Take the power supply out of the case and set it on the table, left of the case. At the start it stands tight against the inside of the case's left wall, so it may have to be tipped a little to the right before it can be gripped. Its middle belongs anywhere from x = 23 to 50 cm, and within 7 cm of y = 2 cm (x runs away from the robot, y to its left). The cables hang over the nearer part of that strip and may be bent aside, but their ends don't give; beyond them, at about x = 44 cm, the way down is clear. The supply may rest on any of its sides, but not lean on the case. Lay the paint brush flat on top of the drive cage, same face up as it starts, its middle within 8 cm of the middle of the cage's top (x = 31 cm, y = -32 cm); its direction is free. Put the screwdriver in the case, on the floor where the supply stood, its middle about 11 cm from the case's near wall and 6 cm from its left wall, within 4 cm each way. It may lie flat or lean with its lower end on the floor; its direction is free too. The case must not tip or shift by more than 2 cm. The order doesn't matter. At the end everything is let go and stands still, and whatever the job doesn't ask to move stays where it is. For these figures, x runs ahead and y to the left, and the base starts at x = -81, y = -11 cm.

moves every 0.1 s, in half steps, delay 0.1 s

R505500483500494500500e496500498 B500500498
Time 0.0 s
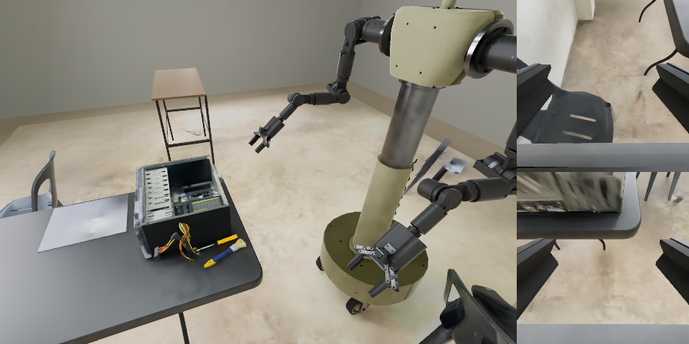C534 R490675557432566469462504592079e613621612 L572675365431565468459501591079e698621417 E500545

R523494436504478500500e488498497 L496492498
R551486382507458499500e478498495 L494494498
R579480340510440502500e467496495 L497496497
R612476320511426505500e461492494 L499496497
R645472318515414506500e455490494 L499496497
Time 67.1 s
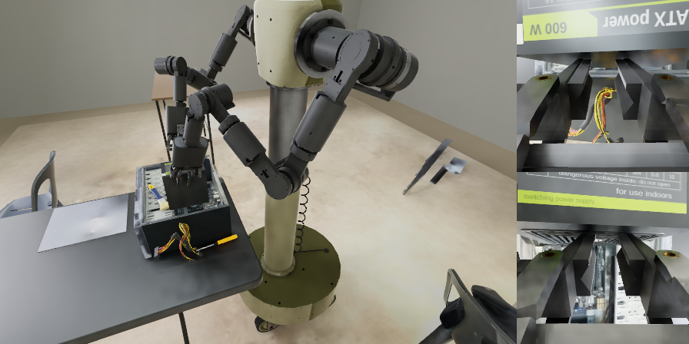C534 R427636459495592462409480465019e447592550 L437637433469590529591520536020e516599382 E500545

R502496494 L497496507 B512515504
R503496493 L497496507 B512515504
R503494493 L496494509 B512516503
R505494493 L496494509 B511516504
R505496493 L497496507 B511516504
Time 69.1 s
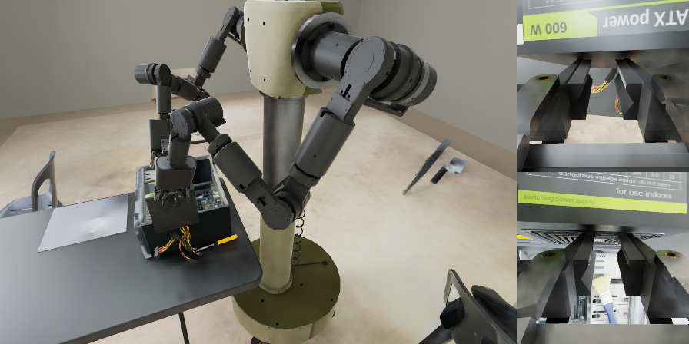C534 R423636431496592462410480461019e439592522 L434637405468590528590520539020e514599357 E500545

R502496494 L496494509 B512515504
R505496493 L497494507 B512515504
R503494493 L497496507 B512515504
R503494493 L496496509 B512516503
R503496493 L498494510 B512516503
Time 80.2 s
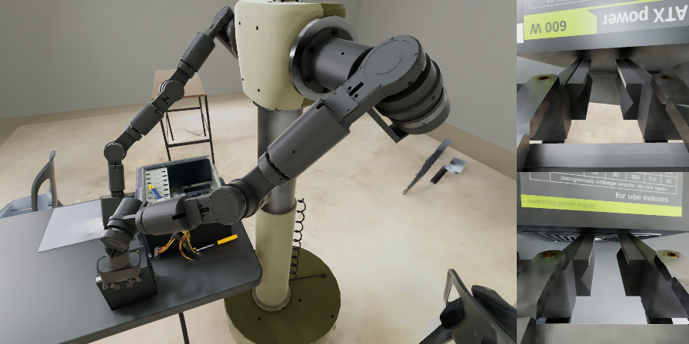C534 R386686396497592461411480458019e428572478 L398688370466590528589520542020e491578341 E500545

R504496495 L497496507
R504496495 L498498508
R503496493 L497496507
R503496495 L497496507
R504498495 L498496508
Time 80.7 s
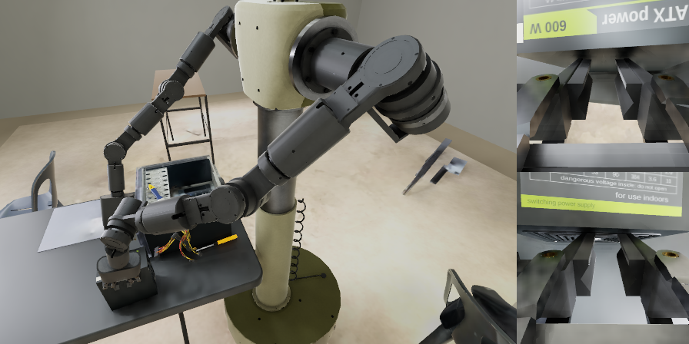C534 R386686396497592461411480458019e428572478 L398688370466590528589520542020e491578342 E500545

R500498500 L502496501
R498496508 L504496491
R495492515 L507494486
R490490522 L511490481e510482487
R492494516 L507492486e509494486
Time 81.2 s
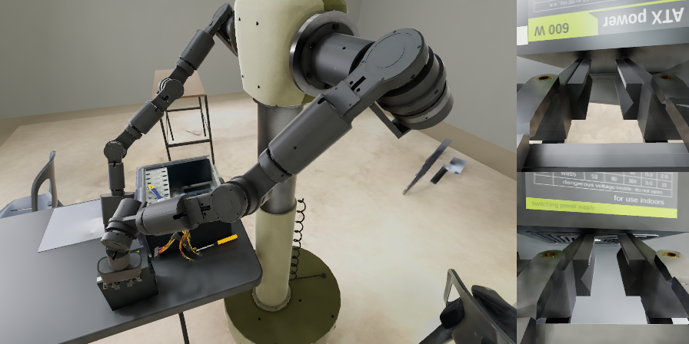C534 R386684397498591459411480459019e428571480 L399685370465589530589521542020e492577340 E500545

R496486509 L503488493
R496478509 L505484494500496500500
R505478509e487434490 L504482491e487444518
R500476509e477402478 L503482493501498498500e470414536
R460470532503506504500e504462500 L499472488e493452530
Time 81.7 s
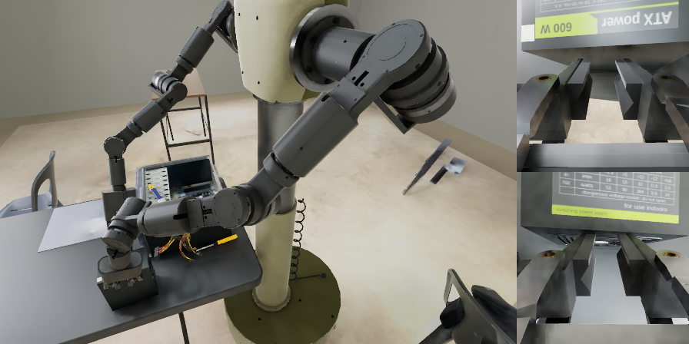C534 R389680397500591458412481457019e428573484 L400683366465589529588520544020e494574335 E500545

R472460513e531534519 L503474493501494498500e516496508
R484484530e530552525 L507482499
R491486524 L506490492502496496496
R501476507 L502488496504492495500
R499474506 L502486496504490497500
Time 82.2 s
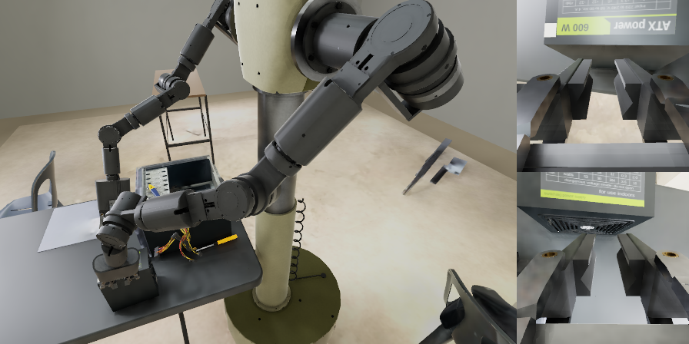C534 R384671400498591459412479458019e430573487 L401678366465589529585517549016e495571335 E500545

R496472505 L502488496504490497500e514512489
R499474506 L504490495504490497500
R499474506 L503488499504490497500
R499474506 L504490495502490496500
R497474505 L501490498504490495500
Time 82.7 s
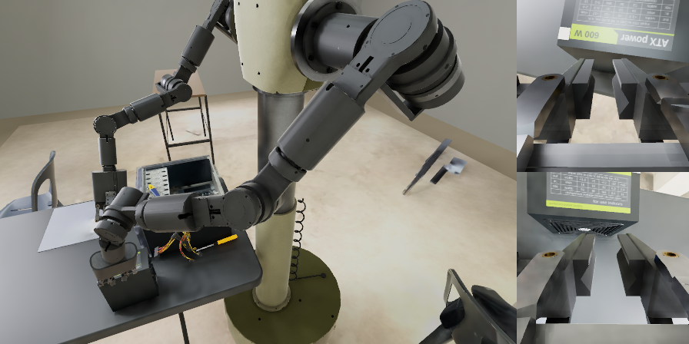C534 R384664401498591459412479458019e431576490 L401674365465589529580513559016e497573333 E500545

R498474504 L502492496504492495500
R498472504 L501488498504490497500
R497472505 L501488498504490497500
R499476506 L501490498504492497500
R499486502 L502484496505484494494
